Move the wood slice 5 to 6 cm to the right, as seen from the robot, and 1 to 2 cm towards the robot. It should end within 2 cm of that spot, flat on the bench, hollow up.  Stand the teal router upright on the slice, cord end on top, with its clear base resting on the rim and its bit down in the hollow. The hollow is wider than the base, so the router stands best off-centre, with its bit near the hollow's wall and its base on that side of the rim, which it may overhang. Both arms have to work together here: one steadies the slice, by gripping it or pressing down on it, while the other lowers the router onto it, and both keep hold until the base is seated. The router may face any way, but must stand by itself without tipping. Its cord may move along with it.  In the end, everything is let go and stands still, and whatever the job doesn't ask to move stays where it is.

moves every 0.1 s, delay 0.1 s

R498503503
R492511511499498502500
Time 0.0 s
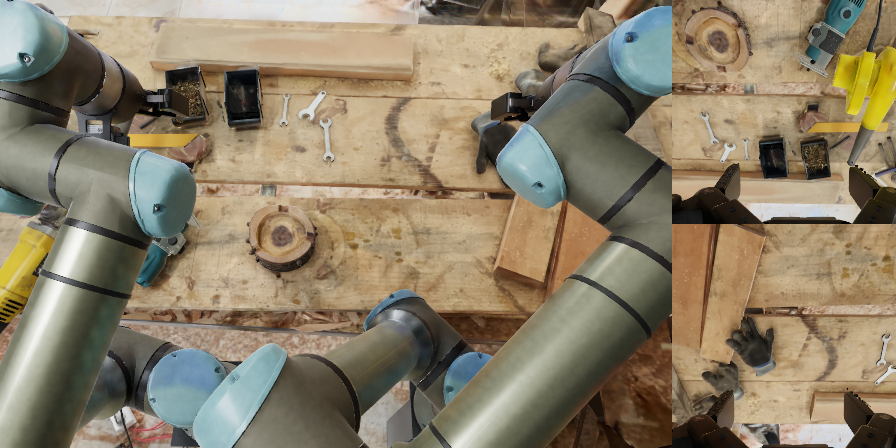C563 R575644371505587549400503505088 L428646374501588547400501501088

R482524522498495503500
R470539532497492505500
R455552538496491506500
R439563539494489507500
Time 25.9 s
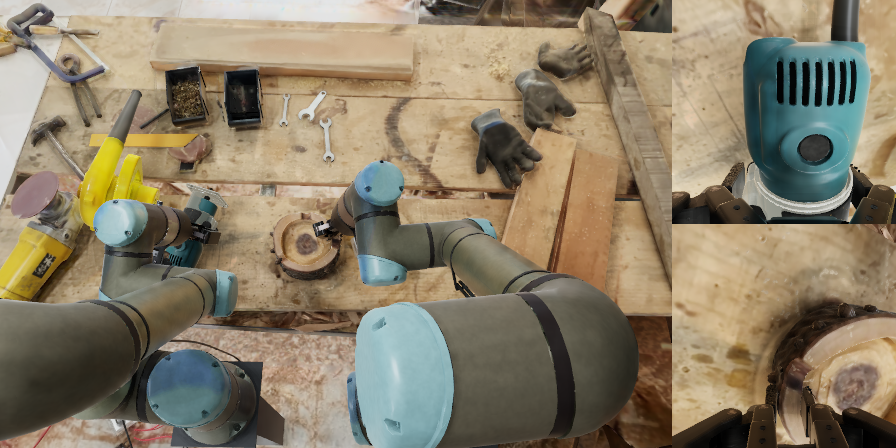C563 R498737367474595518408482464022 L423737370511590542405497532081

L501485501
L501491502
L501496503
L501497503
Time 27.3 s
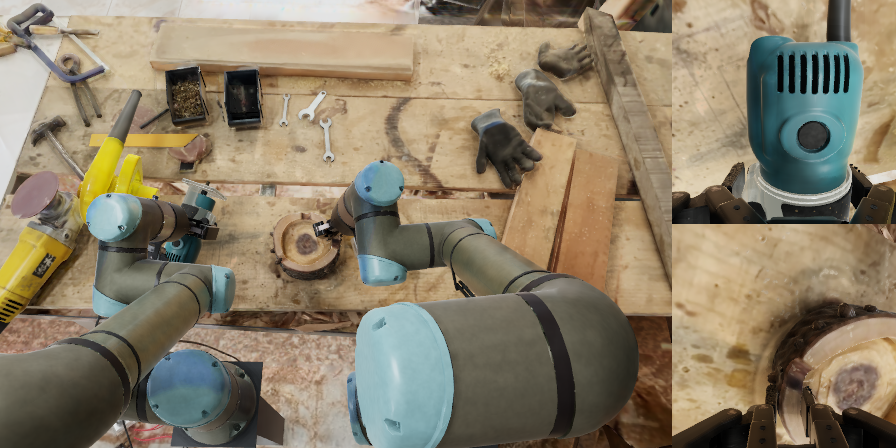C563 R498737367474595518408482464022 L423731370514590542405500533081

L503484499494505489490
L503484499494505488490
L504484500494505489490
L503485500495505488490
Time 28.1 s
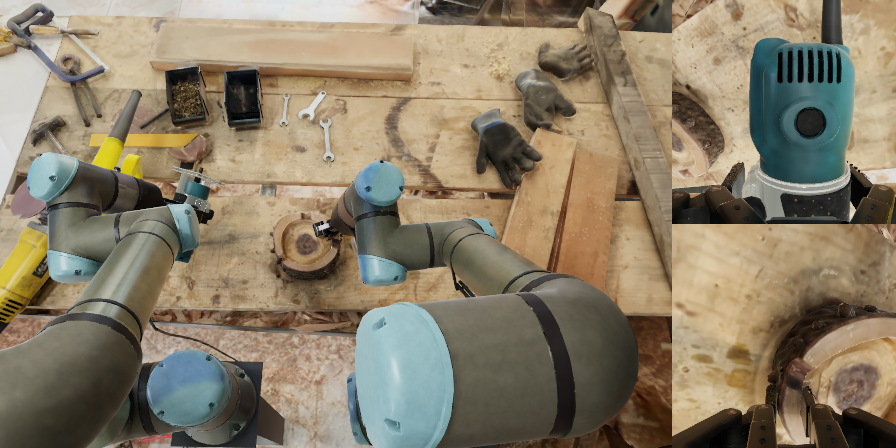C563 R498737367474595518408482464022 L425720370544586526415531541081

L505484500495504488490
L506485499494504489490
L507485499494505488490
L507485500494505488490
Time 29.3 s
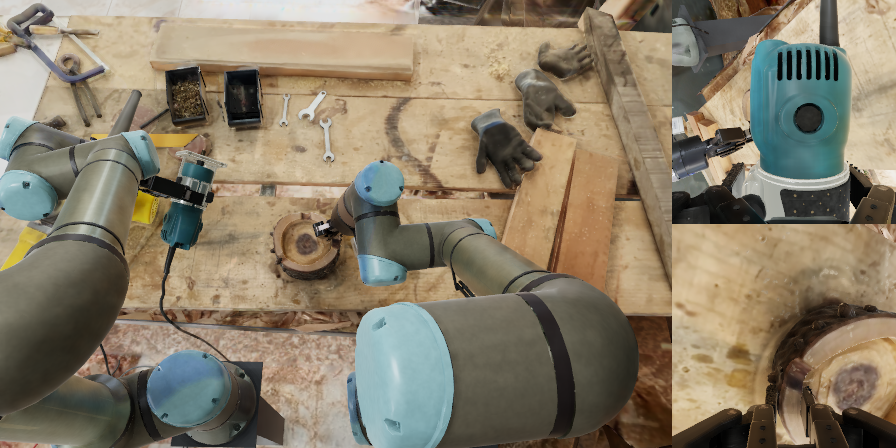C563 R498737367474595518408482464022 L432704369578562500444571544081

hold
hold
hold
hold
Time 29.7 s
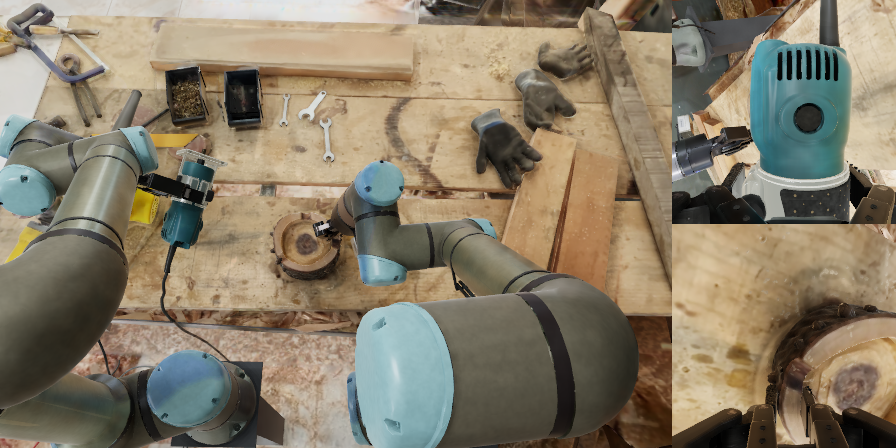C563 R498737367474595518408482464022 L432703369579561499445572543081

L502500499498500499490
L507502499493500498490
L514505499484500497490
L521509498475501496490
L527510496468501497490
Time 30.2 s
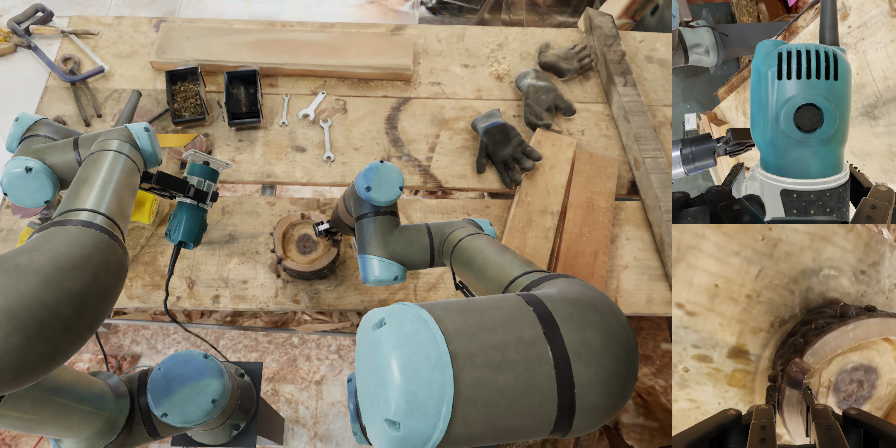C563 R498737367474595518408482464022 L435704369581558492447578534081

L531510494462502498490
L535509493456502500490
L537507491452503502490
L539505490450504505490
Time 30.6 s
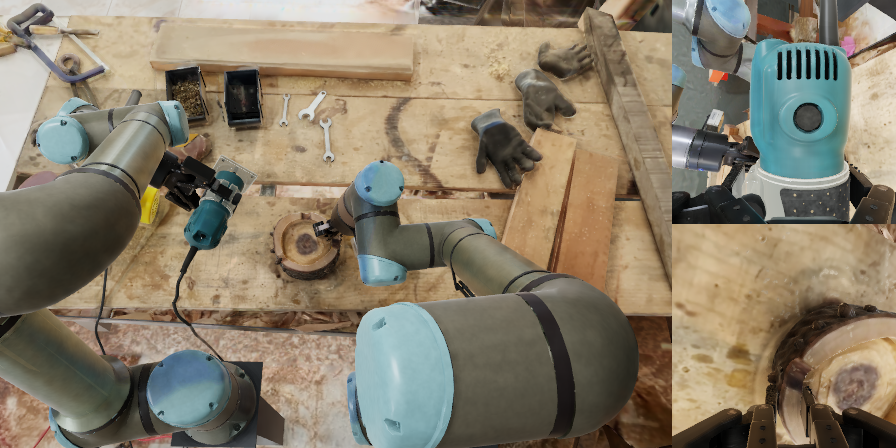C563 R498737367474595518408482464022 L447707367582545464450586495081

L539501490449506508490
L538499491449507510490
L536496492451508513490
L534495494454509514490
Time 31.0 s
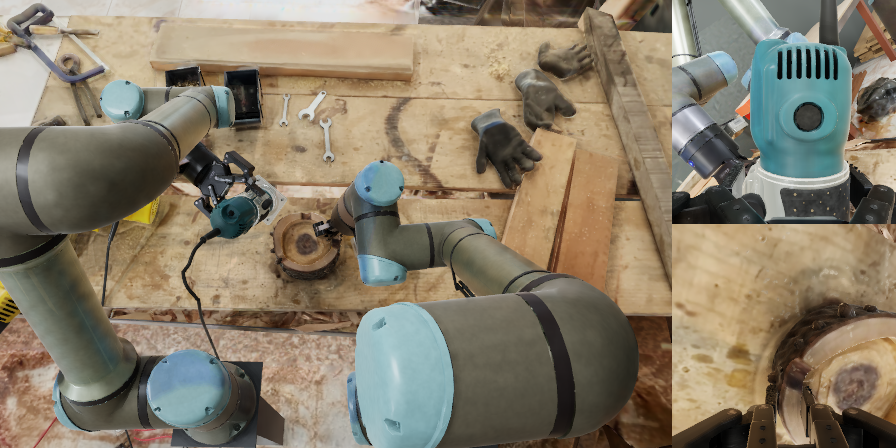C563 R498737367474595518408482464022 L461707363575521437440562450081

L531494496459510515490
L528494497464510514490
L523494498470509513490
L517496499477507510490
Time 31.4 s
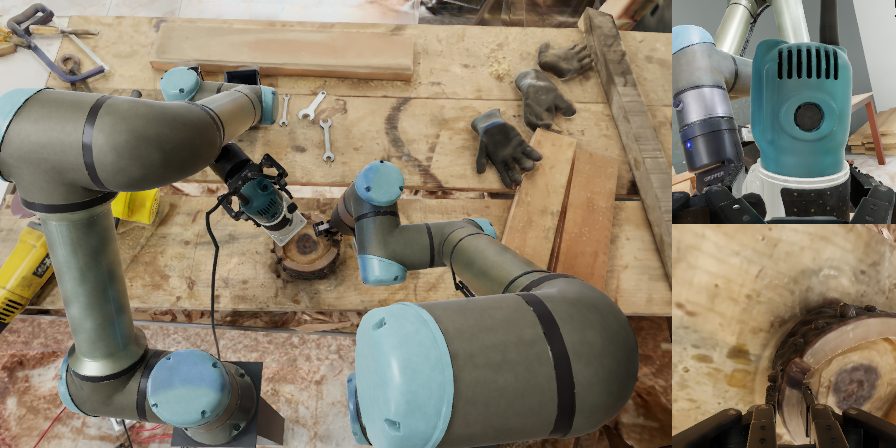C563 R498737367474595518408482464022 L472705362565498424426521436081

L510498500486504506490
L504499499494502502490
hold
hold
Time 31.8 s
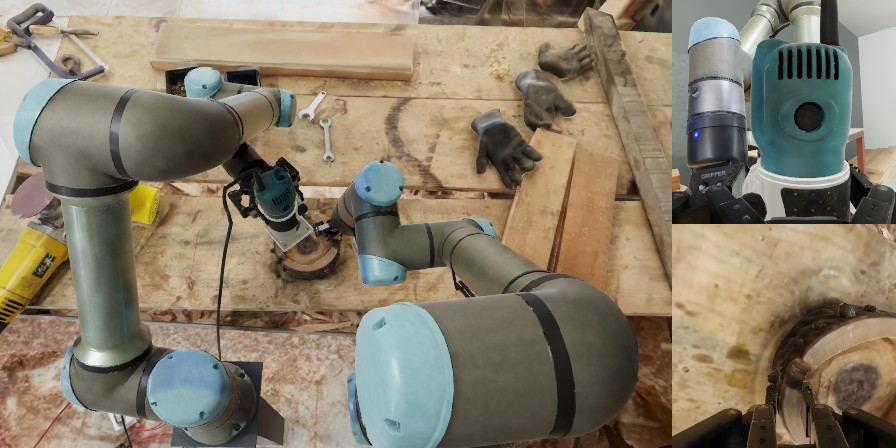C563 R498737367474595518408482464022 L476705363562490422422505437081

hold
hold
hold
hold
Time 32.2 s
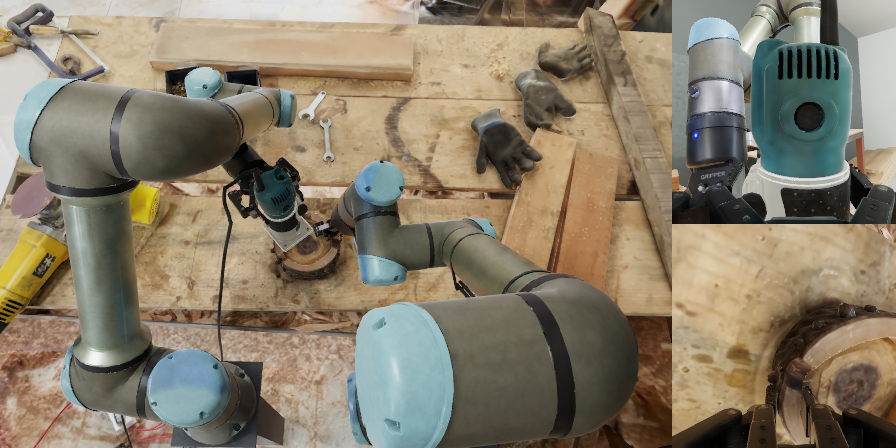C563 R498737367474595518408482464022 L476704362562490422422505438081

hold
hold
hold
L499503501
L498506502
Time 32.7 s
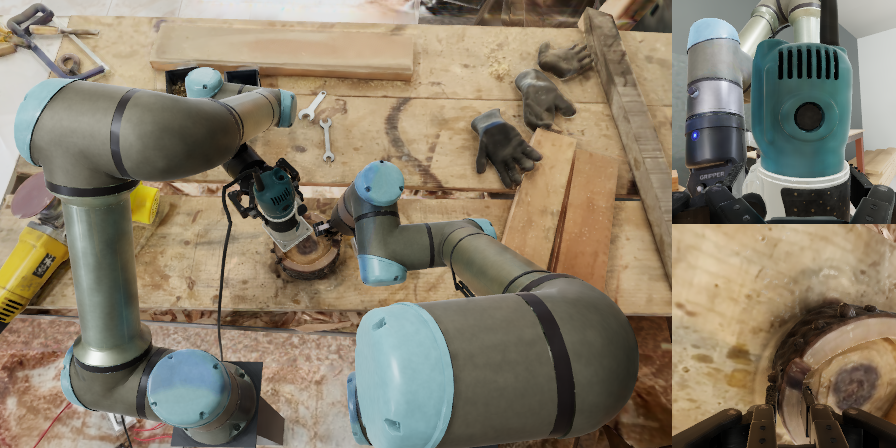C563 R498737367474595518408482464022 L476705362562490422422505438081

L498508502
L498508502
L498507502
L498505502
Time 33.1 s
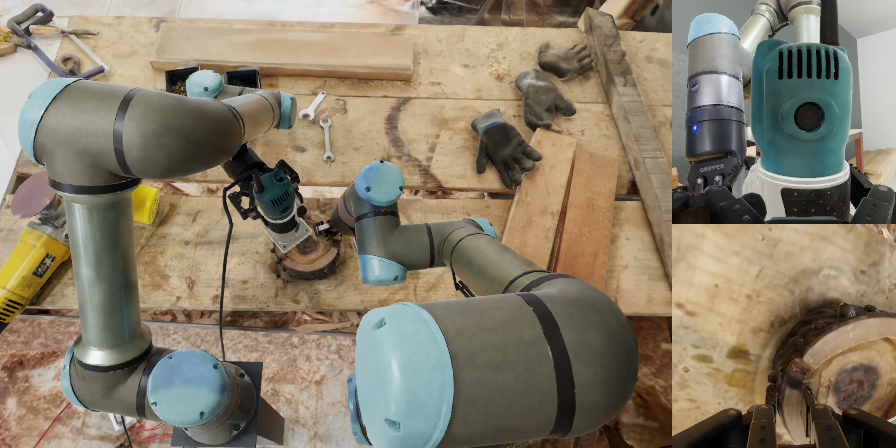C563 R498737367474595518408482464022 L475707363561490422422505438081

L499504501
L499504501
L500505500
L500505500
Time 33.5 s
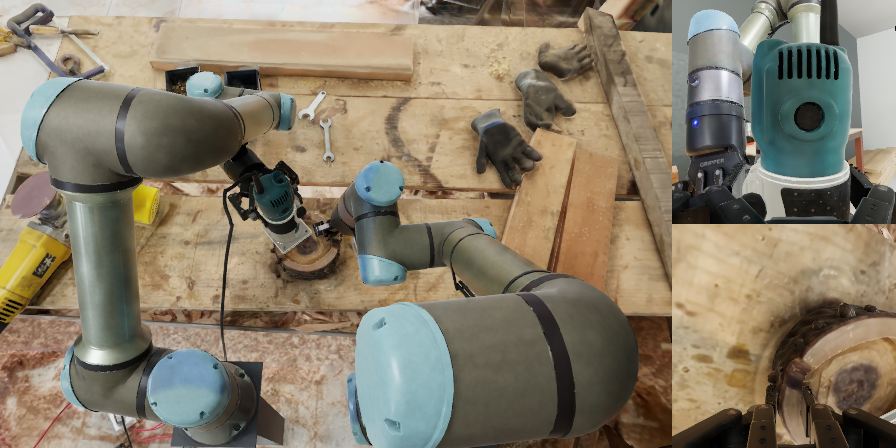C563 R498737367474595518408482464022 L475708363561490422422505438081

L500505500
L500505501
L500504500
L500503500
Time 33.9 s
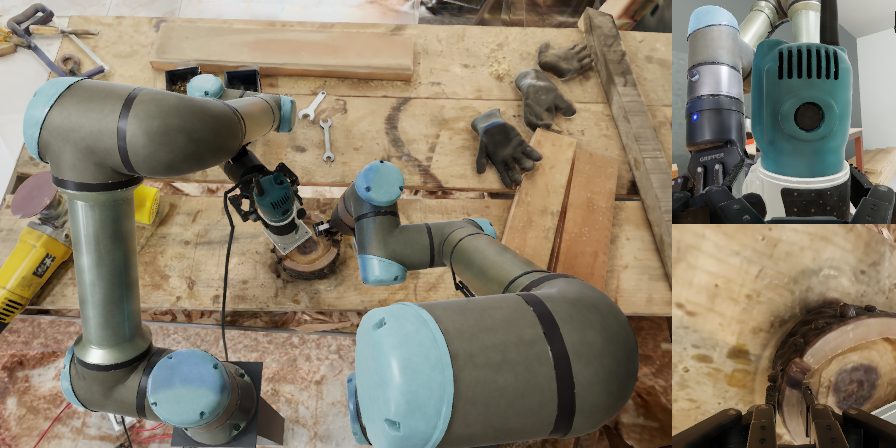C563 R498737367474595518408482464022 L475710363561490422422505438081

L500503500
L500503501
L500504501
L500504500
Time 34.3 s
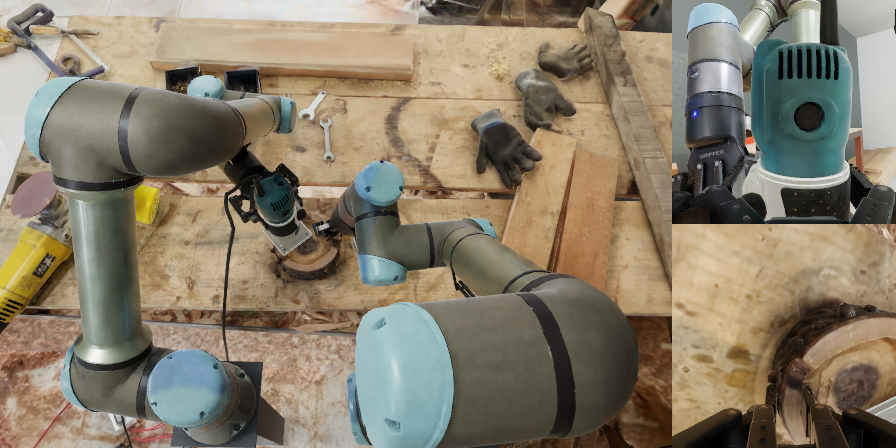C563 R498737367474595518408482464022 L475711363561490422422505438081

L500504500
L500503500
L500503501
L500503501
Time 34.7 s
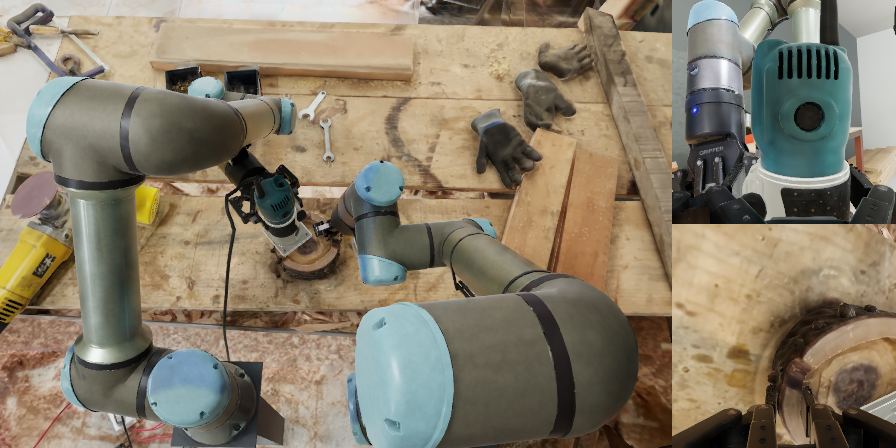C563 R498737367474595518408482464022 L475712363561490422422505438081

L500503500
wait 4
L500501501
L500502501
hold
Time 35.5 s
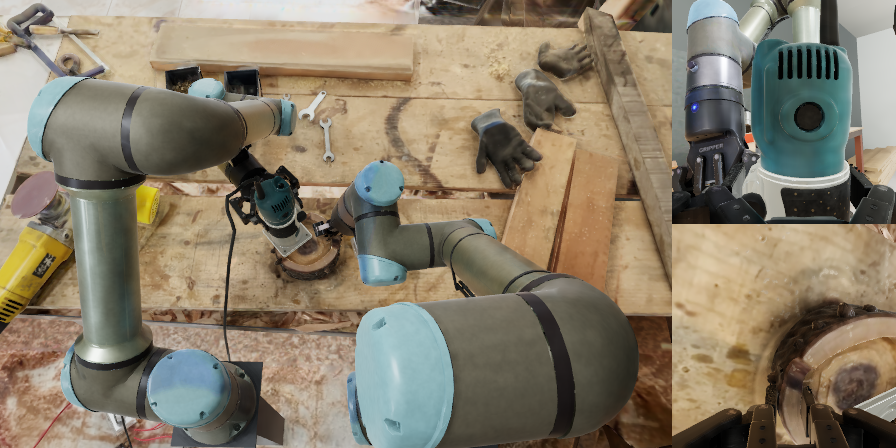C563 R498737367474595518408482464022 L475713363561490422422505438081

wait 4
L500502500
L500502500
L500502501
L500502501
L500502501
L500502500
L500502500
L500502500
L500502500
L500502500
L500502500
L500502500
L500502500
L500502500
R500500500500500500516 L500502500500500500514
R500500500500500500516 L500502500500500500507
R500500500500500500516 L500502500500500500507
R500500500500500500509
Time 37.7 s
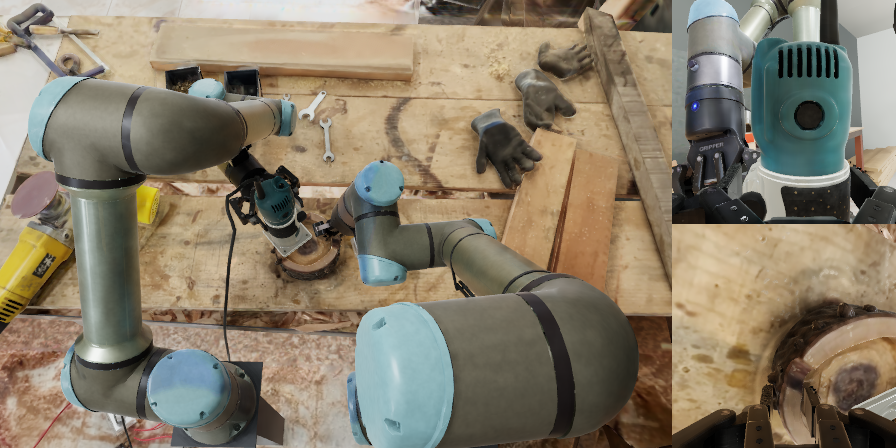C563 R498737367474595518408482464033 L475713363561490422422505438087

hold
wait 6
R502495500 L496500505
R504490499 L492499510
R505486499 L489499514
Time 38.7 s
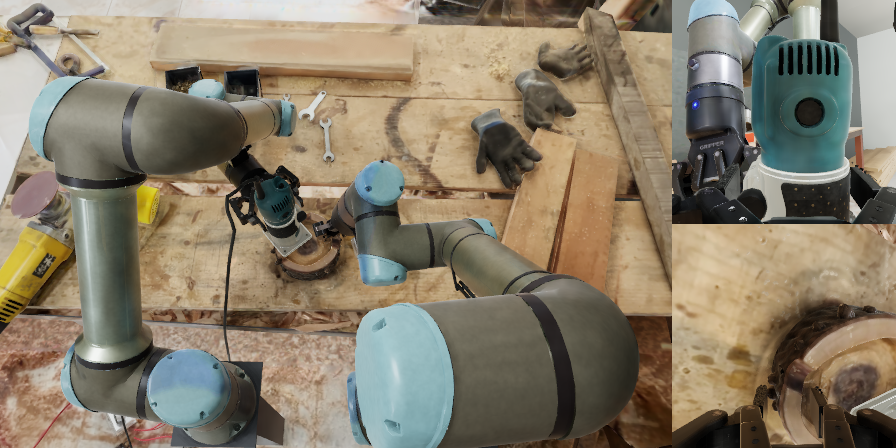C563 R499736367475595517408482464038 L474713364561490422422505438088

R503488499 L491498511
R504488500 L491498511
R505488500 L491496511
R507487500 L491496512
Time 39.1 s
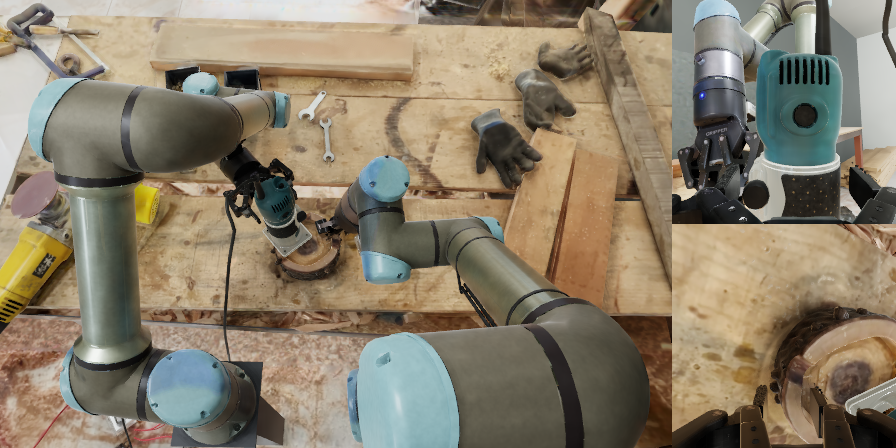C563 R501732366475595517408482464038 L471713368561490422422505438088

R505489500 L492496510
R506489500 L492494510
R507489501 L491492511
R509488501 L491490512
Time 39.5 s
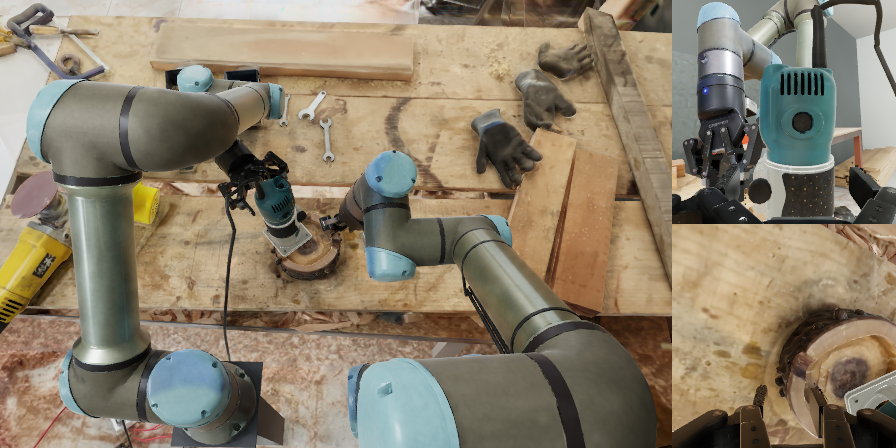C563 R503728366475595517408482464038 L468711372562490422422505438088

R507489501 L492492510
R508490501 L493491508
R509490501 L494489507
R511490502 L493486508
